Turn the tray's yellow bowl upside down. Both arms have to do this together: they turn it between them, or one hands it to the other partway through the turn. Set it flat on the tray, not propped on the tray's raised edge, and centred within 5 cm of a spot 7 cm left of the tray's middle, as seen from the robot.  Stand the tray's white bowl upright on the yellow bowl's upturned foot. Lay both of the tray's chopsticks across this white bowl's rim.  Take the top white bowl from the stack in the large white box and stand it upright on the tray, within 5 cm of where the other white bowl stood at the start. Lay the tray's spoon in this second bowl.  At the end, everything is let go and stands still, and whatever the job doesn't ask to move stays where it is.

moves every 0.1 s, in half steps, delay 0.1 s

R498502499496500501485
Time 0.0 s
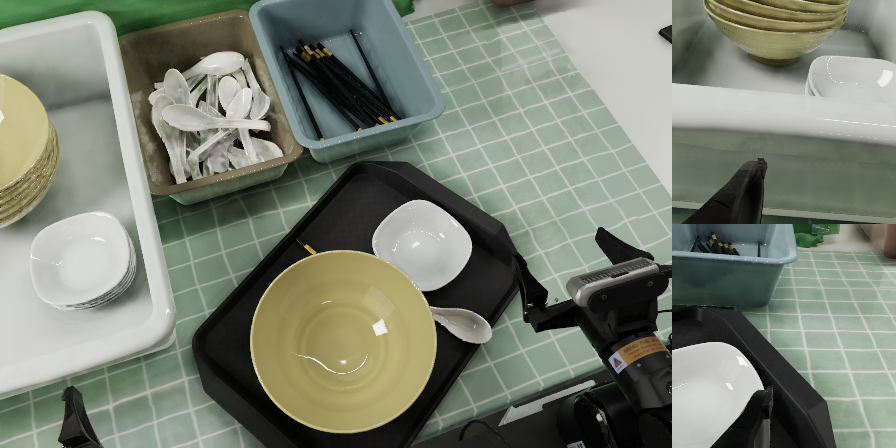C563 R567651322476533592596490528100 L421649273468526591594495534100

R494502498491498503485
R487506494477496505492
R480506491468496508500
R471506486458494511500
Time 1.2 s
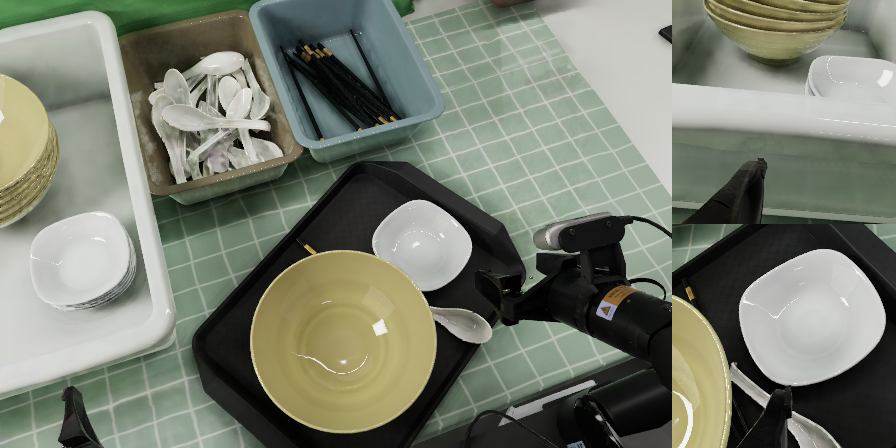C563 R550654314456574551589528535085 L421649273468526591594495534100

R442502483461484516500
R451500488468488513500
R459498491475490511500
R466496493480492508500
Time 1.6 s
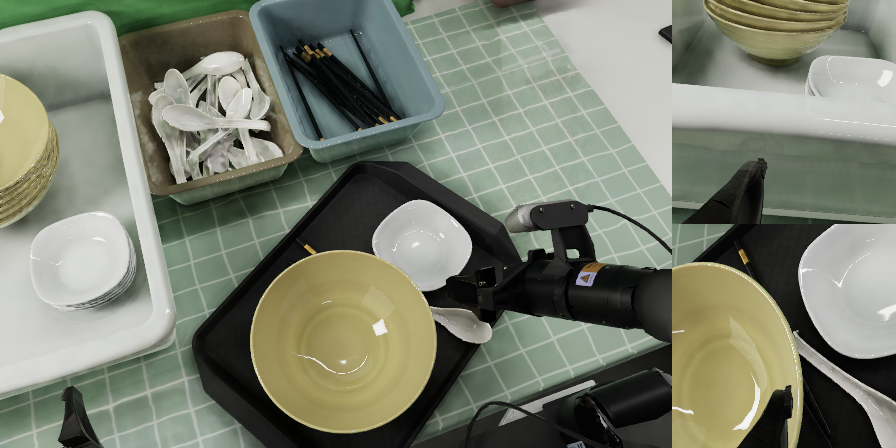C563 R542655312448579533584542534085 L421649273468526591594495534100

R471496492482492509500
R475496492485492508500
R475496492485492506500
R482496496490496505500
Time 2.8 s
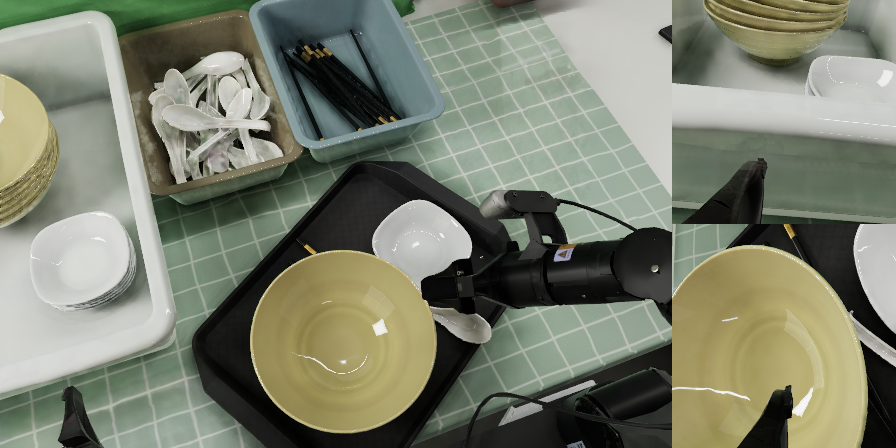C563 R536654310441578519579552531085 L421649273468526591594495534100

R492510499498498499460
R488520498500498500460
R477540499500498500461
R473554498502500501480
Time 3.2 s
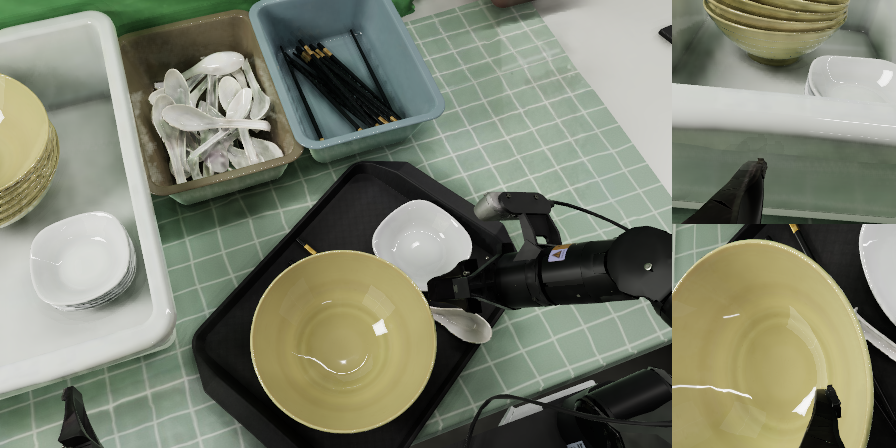C563 R534657310440579517579553532039 L421649273468526591594495534100

R473556498503502499492
R485536501
R489530503
R489528501
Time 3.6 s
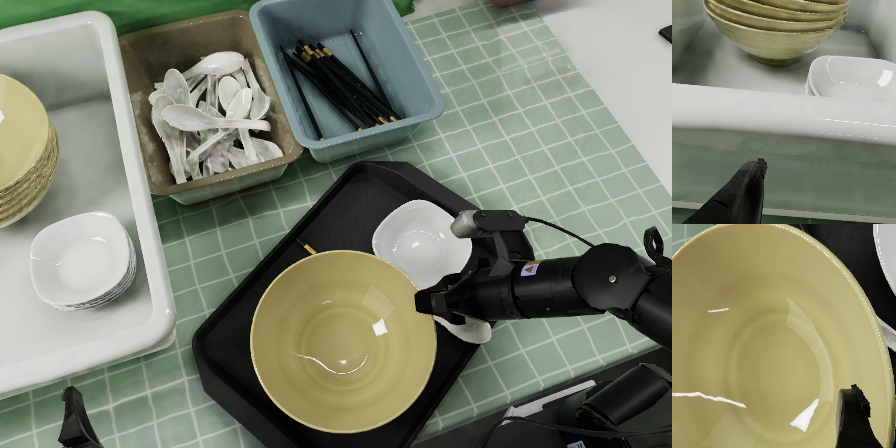C563 R530664309440578517579553532032 L421649273468526591594495534100

R488530498
R490526499
R492522499
R494520498
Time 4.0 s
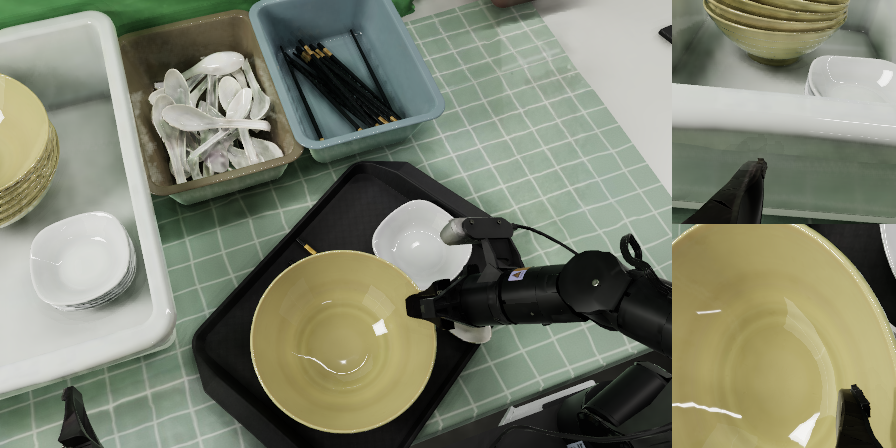C563 R527667308440578517579553532032 L421649273468526591594495534100

R498516499
R498516499
R497518497
R497516497
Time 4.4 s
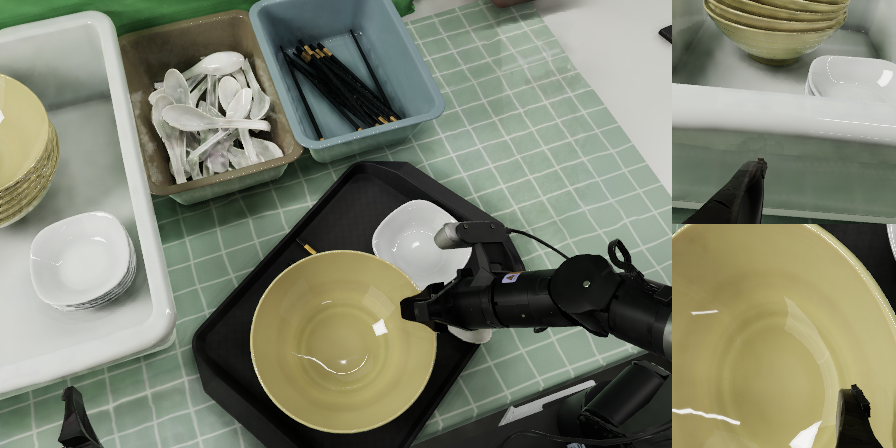C563 R526669308440578518579553532032 L421649273468526591594495534100

R501512498
R504508501
R504508499
R504508499
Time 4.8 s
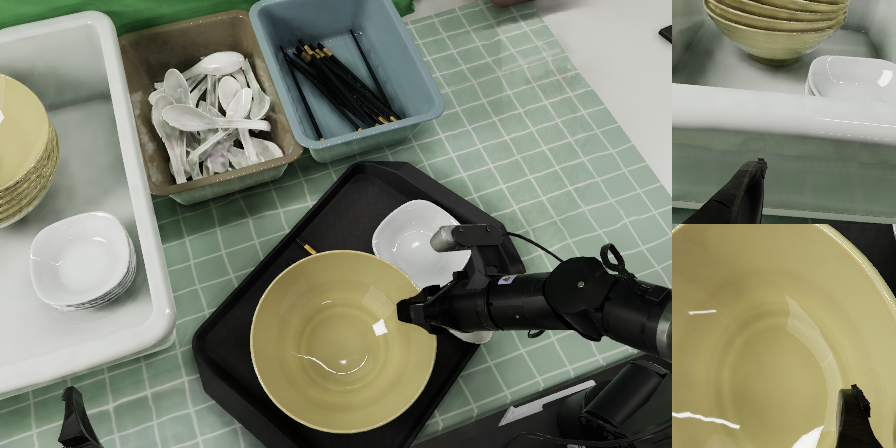C563 R525670308440578518579553532032 L421649273468526591594495534100

R506506500
R504504499
R503504499
hold
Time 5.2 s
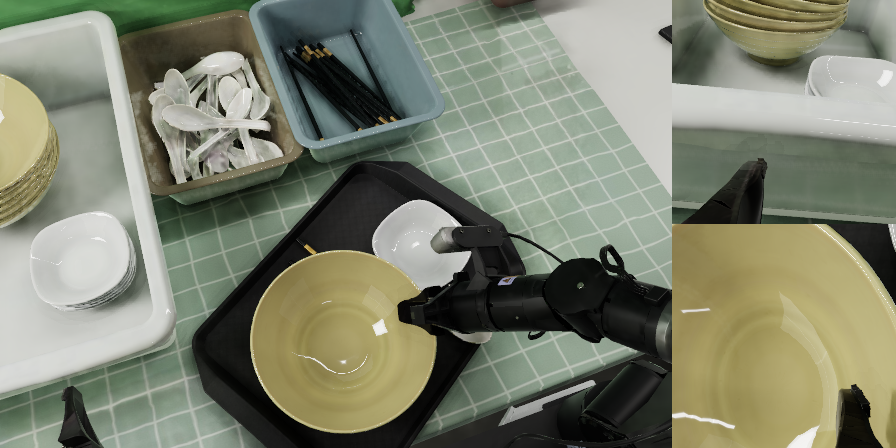C563 R526671308441578518579553531032 L421649273468526591594495534100

hold
hold
hold
R500498500500500500468
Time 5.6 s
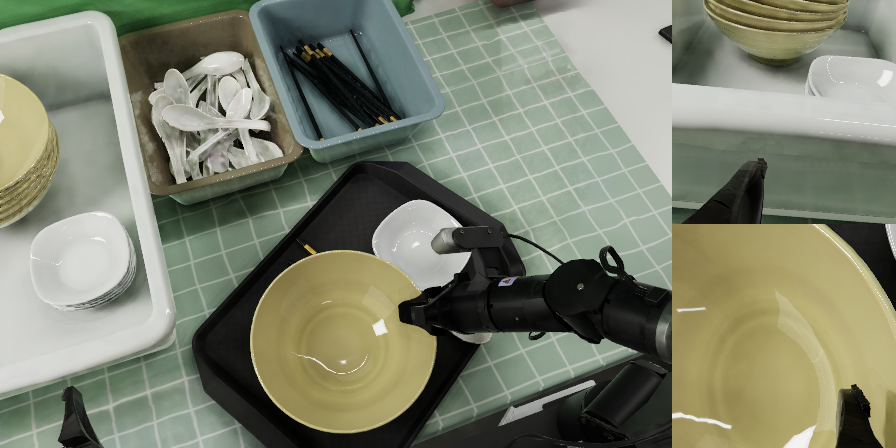C563 R526671308441578519579552531032 L421649273468526591594495534100

R500498500500500500468
R500500500500500500482
hold
hold
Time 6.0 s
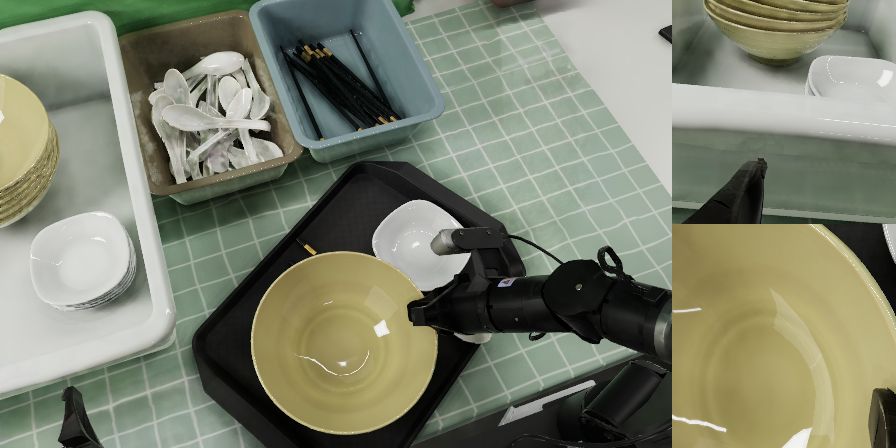C563 R526672308442579518580552531003 L421649273468526591594495534100

hold
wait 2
R499492502 L500500500500500500460
R501486504502500501497 L500500500500500500460
R500468513507498498497 L499488504501500503460
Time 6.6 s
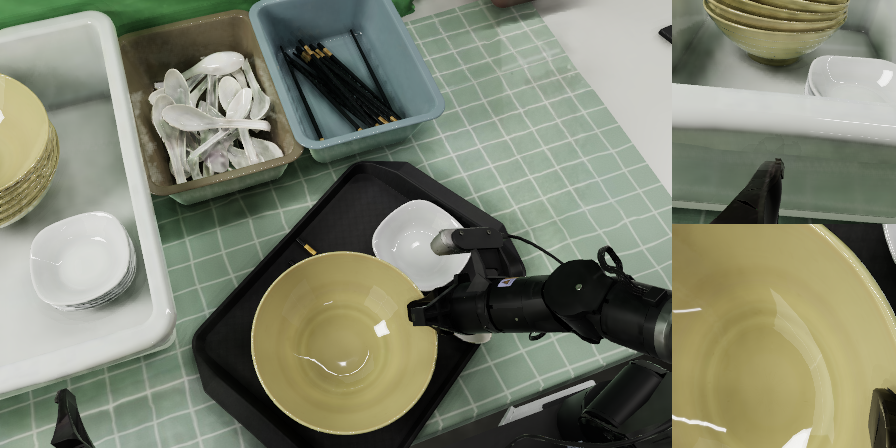C563 R527672308442579518580551531003 L421649273468526591594495534067

R500450519514496496497 L496474507501502504473
R499426527521494494497 L495440522503504511486
R498410533525496496497 L492408535508506515500
R498414533527496494497 L499400548511512518500
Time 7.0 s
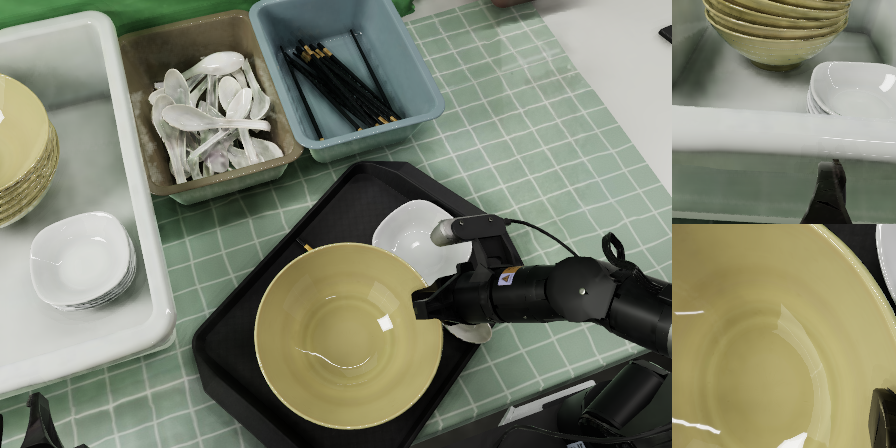C563 R527664311446581522581544540003 L420643275468526591594499533041

R498426533527496494497 L506404552511514518500
R497434535529496495497 L510414554509516518500
R495446528523498499497 L508436540506512513500
R493448527525498500497 L515442545507514511500
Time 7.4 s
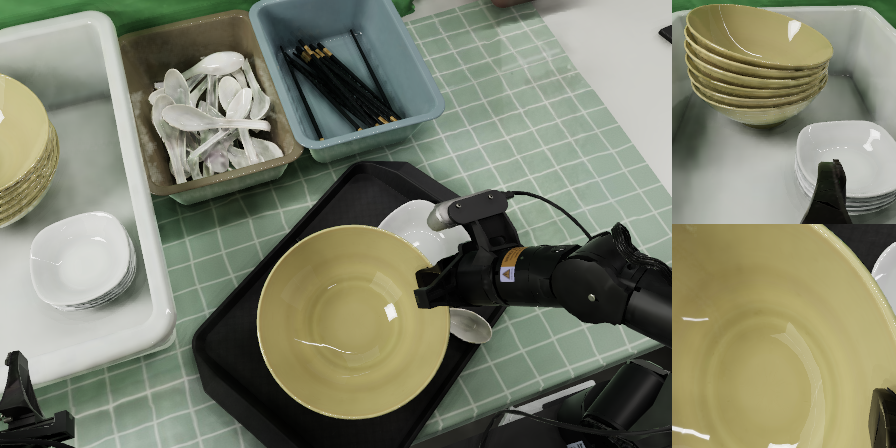C563 R528657315450582529581532548003 L421629283473519594596506526041

R492448529527498501497 L520444553507516511500
R491442535532496500497 L527436564508520513500
R492448531527498502497 L522446549507516511500
R490446530528498503497 L527450551507518511500
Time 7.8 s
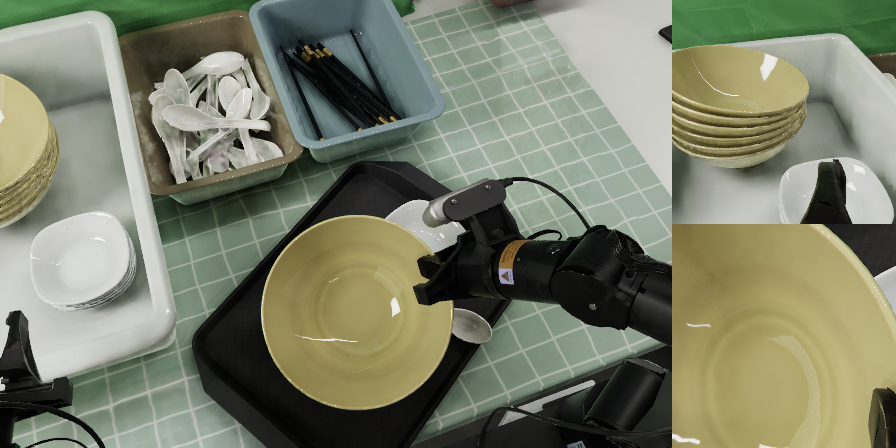C563 R528654318454581537581521555003 L424621291481515597598511518041

R487442532531496502497 L535454558505522510500
R486438535535496501497 L542452569505526510500
R488442530530496504497 L535460554506520508500
R488442530528496503497 L539468553504522506500
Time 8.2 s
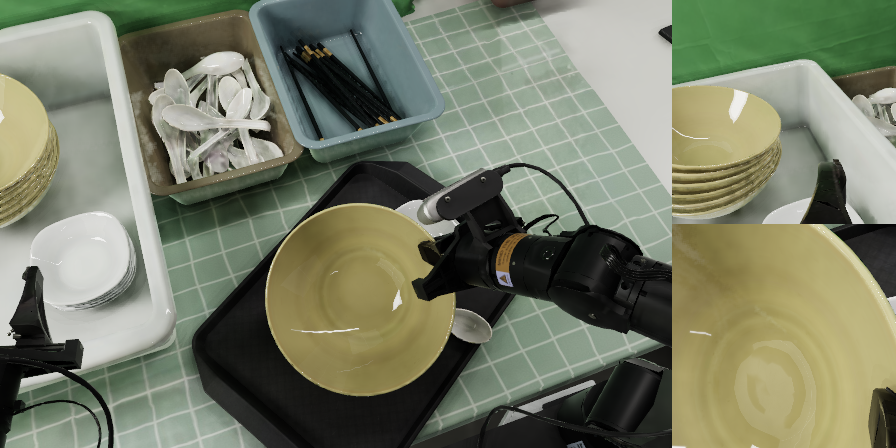C563 R528650322457578545580509560003 L429615300490513599598517507041

R488440530530494504497 L548472558503526503500
R485434533535492503497 L558470568503532505500
R487442527528494505497 L544476551503526503500
R485440527530494506497 L551484549502528501500
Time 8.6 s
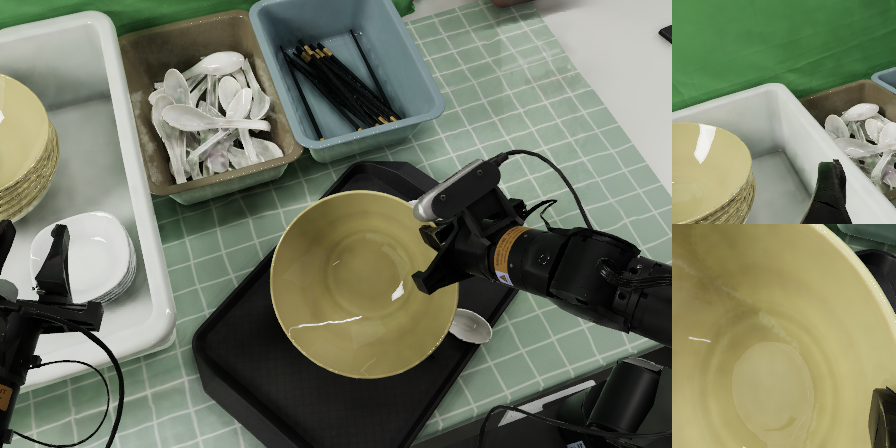C563 R528646326459574553577497564003 L436611309502513599597522495041

R485438527530494504497 L561490552500530500500
R485434531535492501497 L566492560497532501500
R487430534538490500497 L573498560497534503500
R487432534539490498497 L580504556496536501500
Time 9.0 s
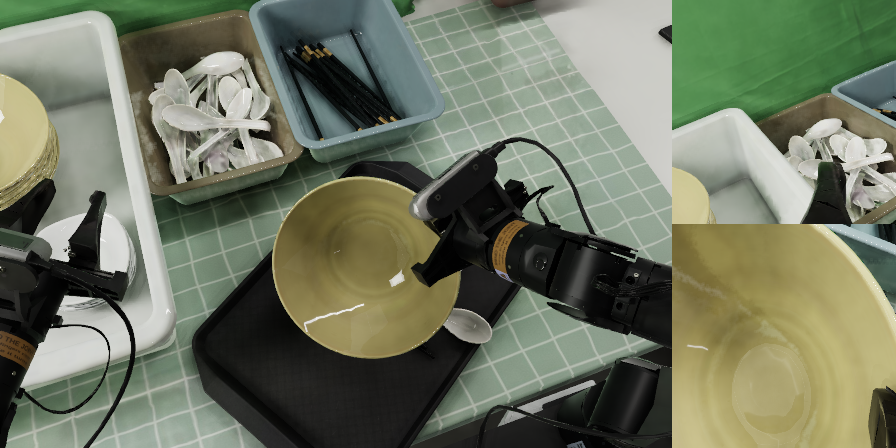C563 R528641330460568562574484566003 L444611318517515597595524480041

R485434531536490499497 L578510549494534500500
R485434531536490499497 L580516544492534499500
R485434531537488497497 L583520542492536499500
R484436528536488499497 L580524537492534499500
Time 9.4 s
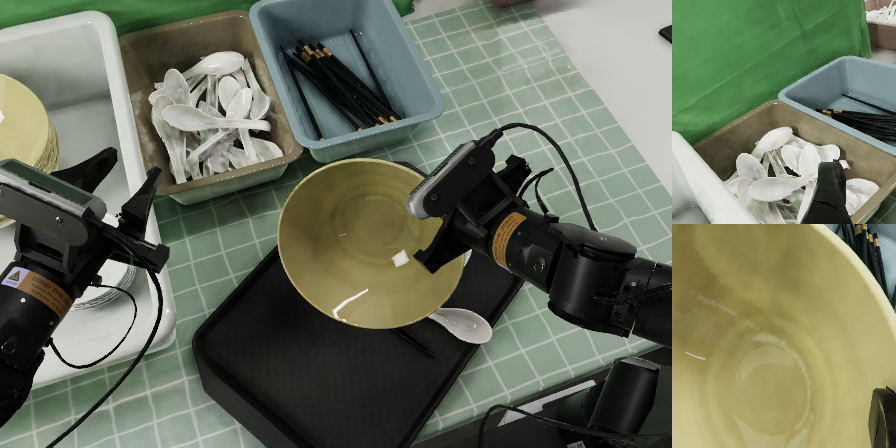C563 R528635334461559570568468565003 L456614326534520592589525462041

R482434528537486497497 L580530533490534499500
R482434528537486497497 L579532528487532500500
R485438527534488499497 L575534523487530500500
R485448518525492502497 L554522514492522499500
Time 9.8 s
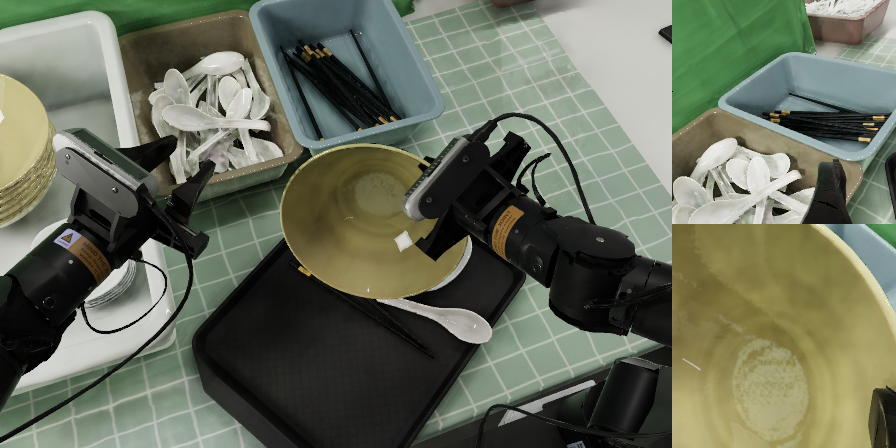C563 R527629338459549577561452563003 L467620332549526583581523445041

R486452516522492503497 L546520509492518497500
R489456515520492503497 L542520508492516497500
R491456516520494503497 L542522508492516497500
R491458514518494502497 L538520506492514497500
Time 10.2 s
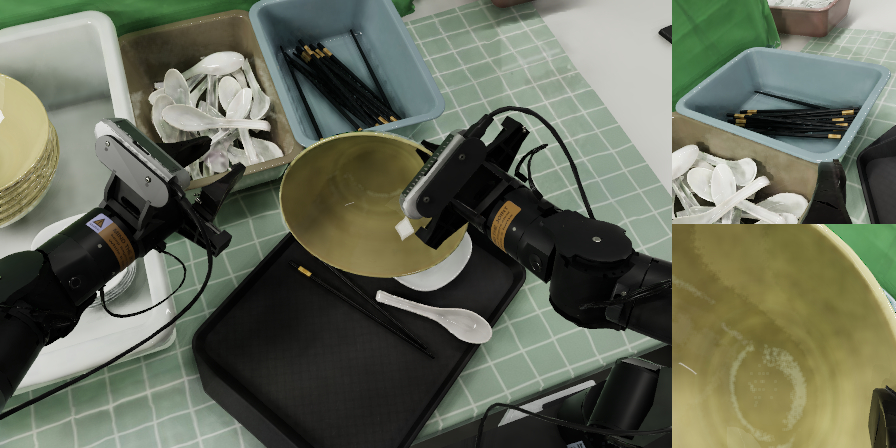C563 R526626340457544579558446561003 L472623333555529578576522439041

R492462512516496503497 L532514504492512497500
R494464511514496503497 L527510502494510498500
R495464509513496504497 L525510502494510498500
R495466509513496504497 L525512500495510496500
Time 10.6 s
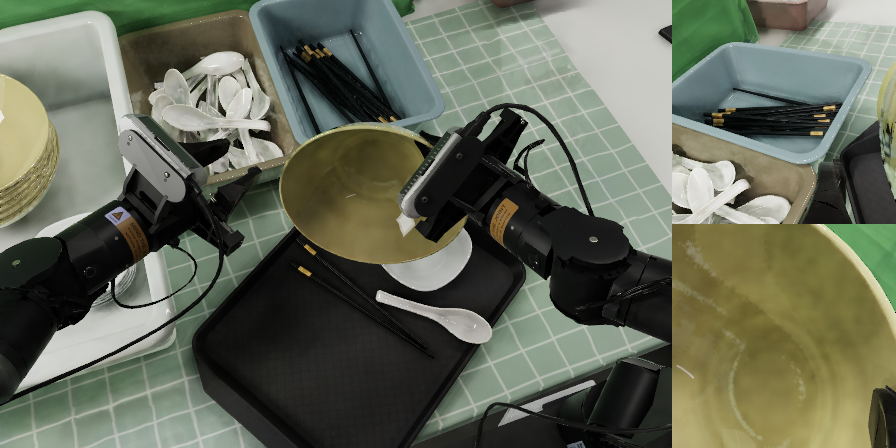C563 R525624342457540581555441559003 L476626334559532574572520434041

R495466509511496504497 L525512500495510496500
R495468509511496504497 L523510499495508496500
R496472505509498503497 L519506500497506497500
R496474505507498504497 L513502500
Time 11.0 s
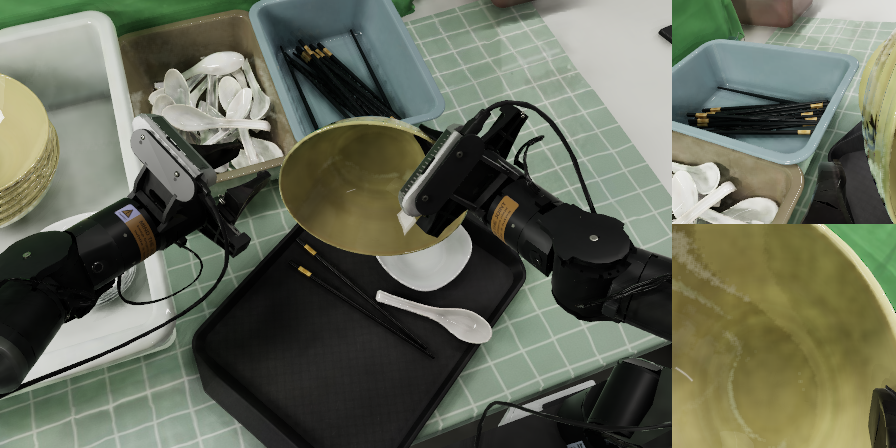C563 R525622343455537581554438557003 L478628334562533571570519431041

R497476503504500506497 L511500499
R497476503504500506497 L511498499
R499476504504500506497 L508498501
R499478502504500506497 L508498501
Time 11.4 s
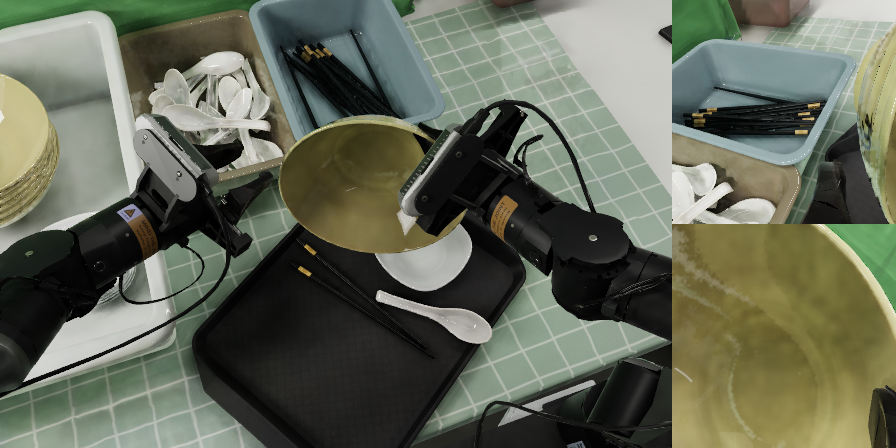C563 R525622343455536582554438557003 L479628335562533571569519430041

R499482502 L509500499
R500486500 L506500500
R500490500
R500494500
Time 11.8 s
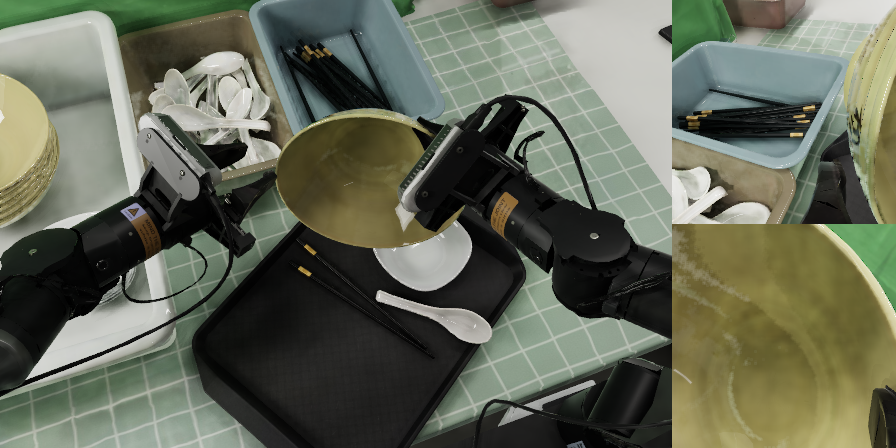C563 R524620343454535582555438556003 L480628335563533570569518430041

hold
hold
hold
hold
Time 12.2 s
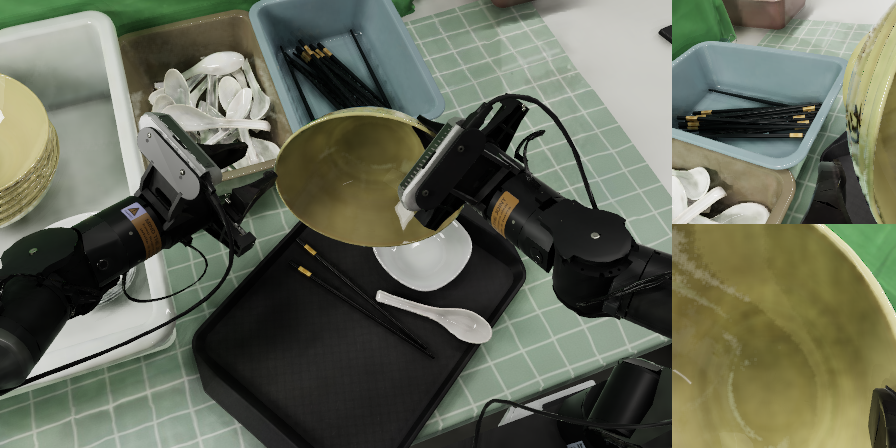C563 R524620343454534582555438556003 L480628335563533570569518430041

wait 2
L508506507497496501500
L517510512497494503500
L523516525495492503500
L521518532495490503500
L518518533495490503500
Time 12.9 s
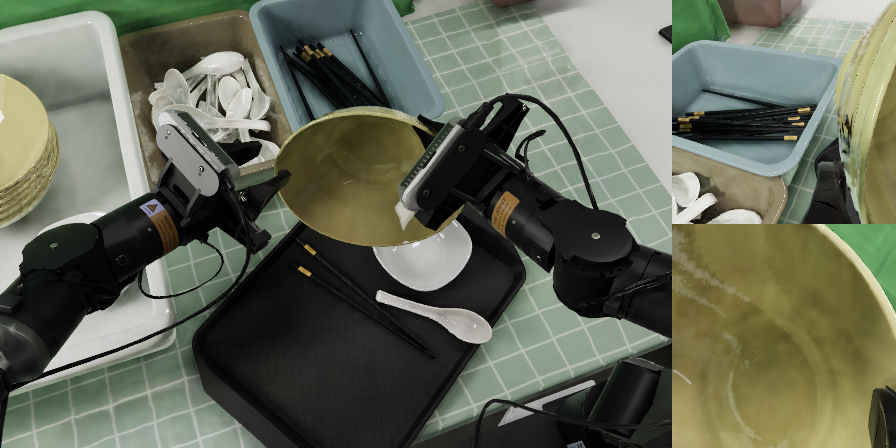C563 R524620343454534582555438556003 L485629337563535570569517430041

L515516530497490503500
L511514525497492501500
L506510521499492502500
L502508520499494502500
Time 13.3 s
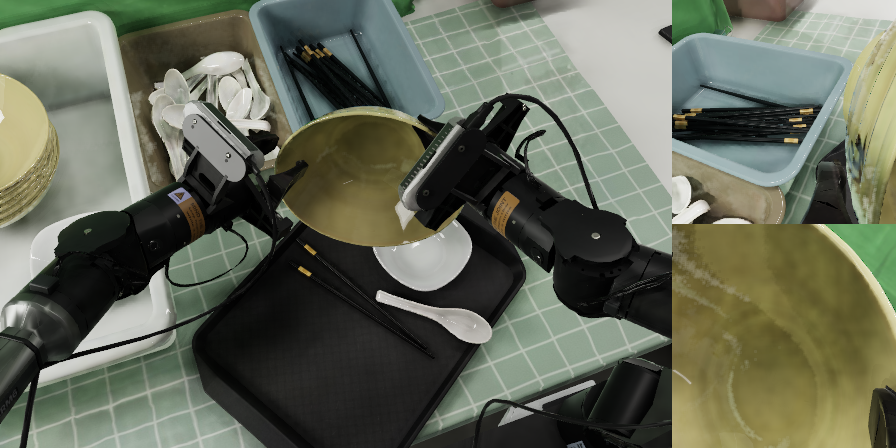C563 R524620343454534582555438556003 L488632341561536571571515431041

L503508518
L503508518
L503508518
L500506513
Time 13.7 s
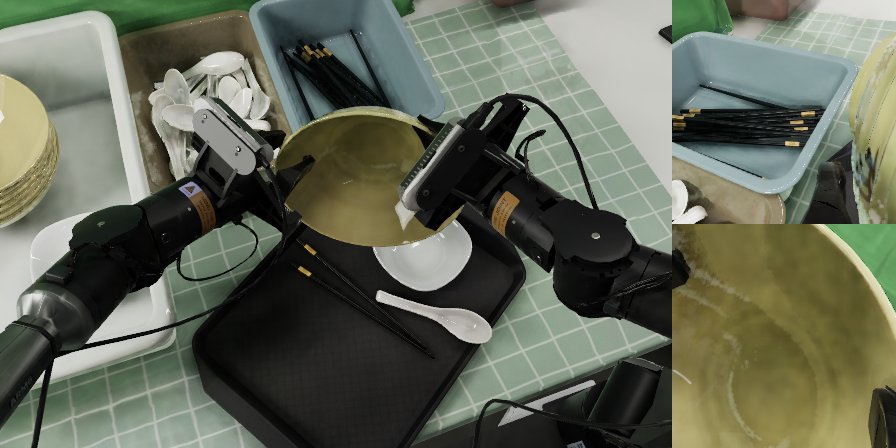C563 R524620343454534582555438556003 L489633343560536571572514432041

L495504509
L494502506
L492502504
L492502504
L492502504
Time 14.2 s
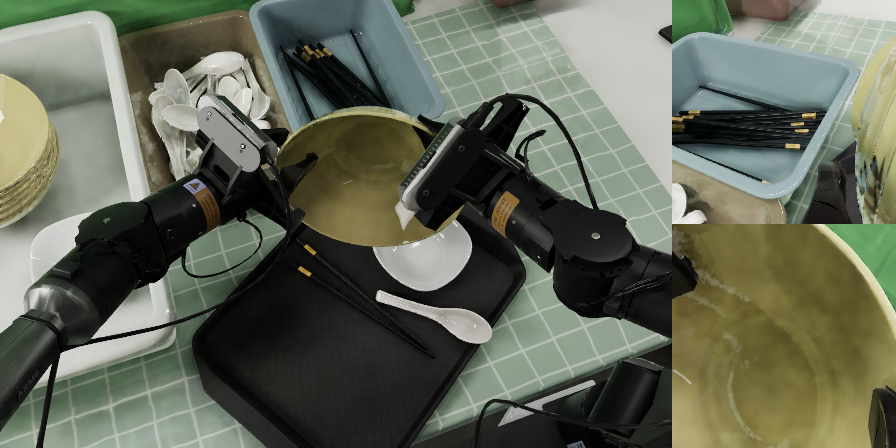C563 R524620343454534582555438556003 L490633343560536571572515432041

L495502503
L497502501
L497500501
hold
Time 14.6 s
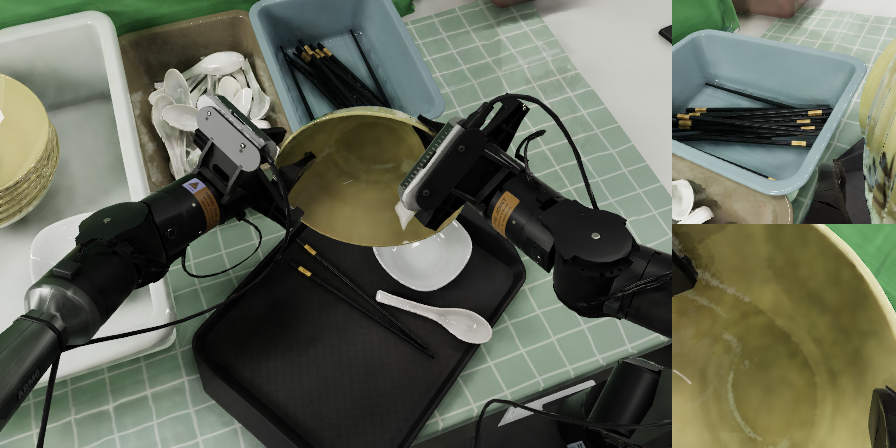C563 R524620343454534582555438556003 L489633344559537572572516433041

hold
L500500500500500500460
L500500500502500501460
L500500500502500501474
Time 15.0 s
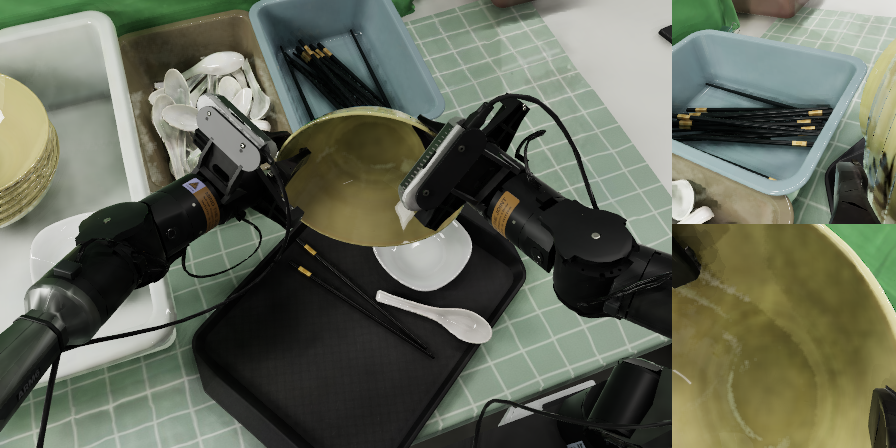C563 R524620343454534582555438556003 L489633344559537572573516433006

L500500500500500500494
hold
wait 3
R500500500500500500529
R500500500500500500529
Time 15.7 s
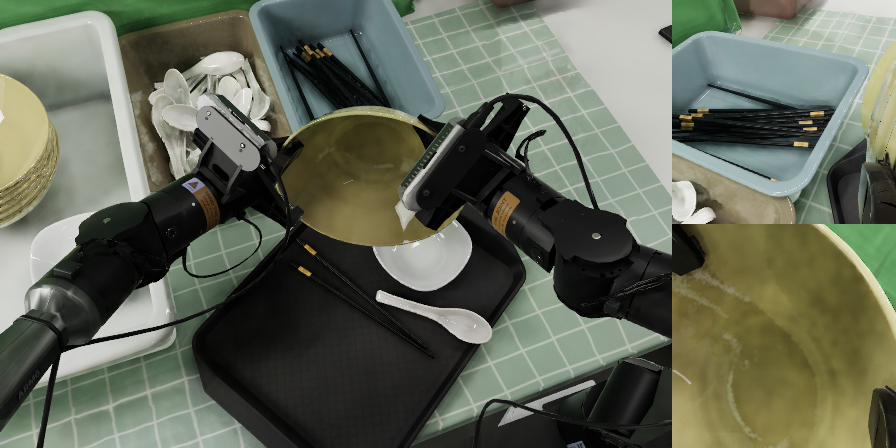C563 R524619343454534582555438556011 L489633344558537572572516433005

R500502500500500500520
R501510498 L503486499
R501510498 L503484499
R501510498 L502484501
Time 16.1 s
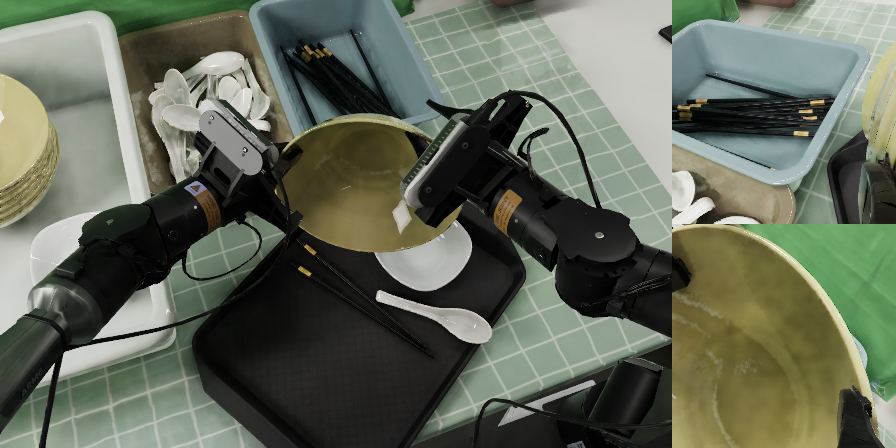C563 R524618343454533582556439556031 L489636344558539572572517433005

R501510498 L502484501
R506506489 L503486499
R511502480 L502486501
R524490459 L503486499
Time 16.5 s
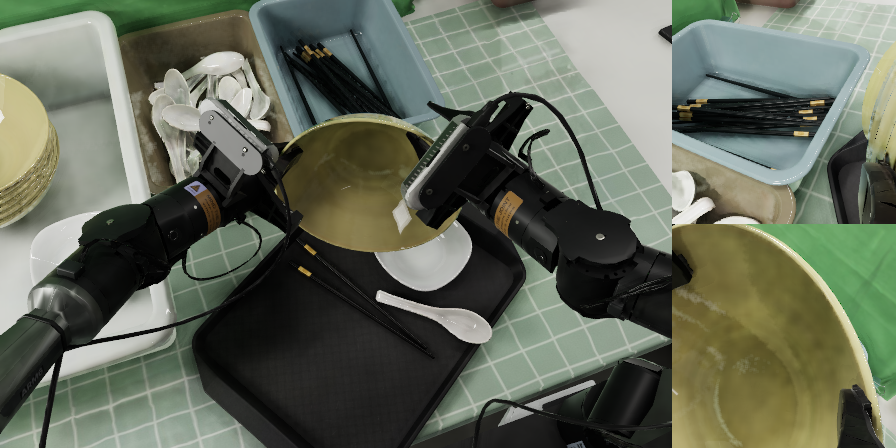C563 R524618342453533582555439556031 L489635344558538572572517433005

R537484445 L503490499
R549490442494506492500 L498486499506502502496
R554502446492508487500 L492484497509502505496
R549528466485512476500 L480472496518500510496
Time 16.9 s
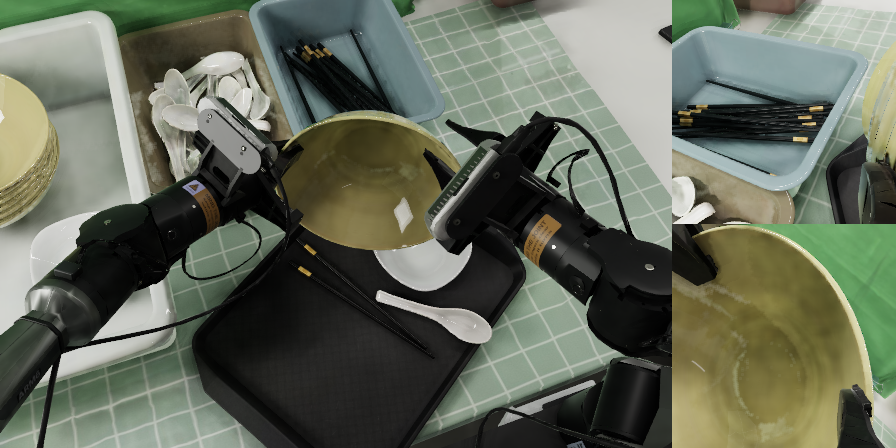C563 R530615332453534582554438557031 L489633344558537572572518433005

R543542485480514472500 L469464492524500516496
R537558497473514466500 L458458486531500521496
R530566497470512465500 L451456484535498527496
R527574496466510461500 L449454481537496529496
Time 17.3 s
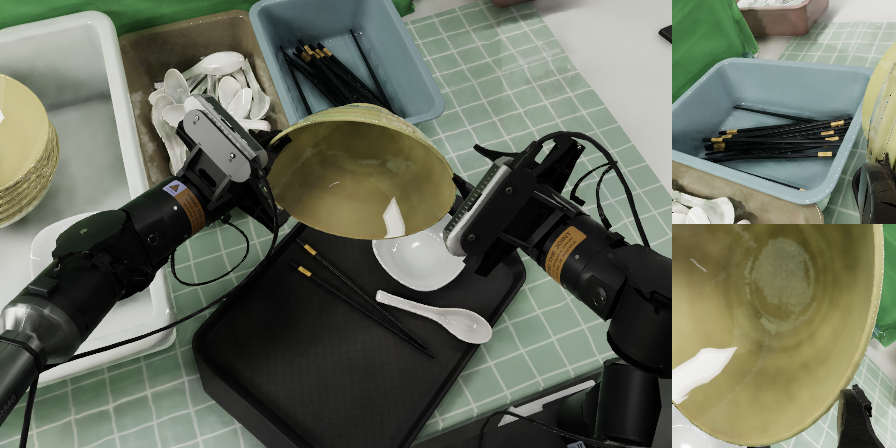C563 R536621330464547581551437559031 L485626342557531576569533436005

R525576494464510463500 L450454479536496531496
R523574489461506464500 L448458479535494533496
R521574482461504466500 L446462478534492532496
R514572477458500469500 L444466477533492534496
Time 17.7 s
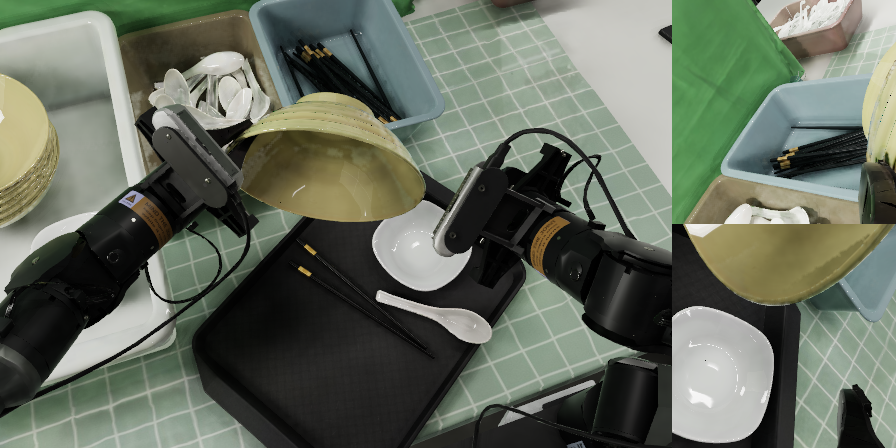C563 R541633329480569569541442570031 L477616337551521584562559448005

R509572473455498470500 L445466475533490534496
R501574471454496474500 L446468474530490535496
R496576469453496478500 L448468472530488535496
R491574470451496482500 L449470470530488537496
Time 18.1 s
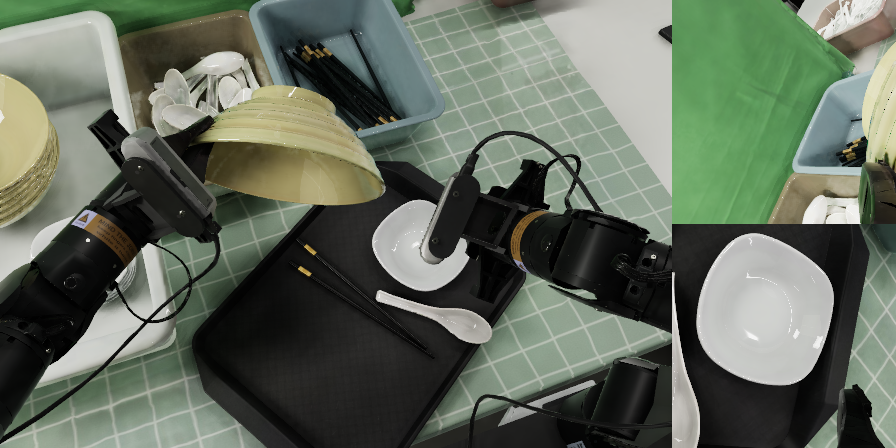C563 R542643326490584553534453581031 L470610333545514588553576462005

R487572468450496486500 L447474470527486539496
R484568467448494491500 L447478470527484539496
R480566466449494496500 L447480468525484540496
R477556469451496501500 L449482468525484540496
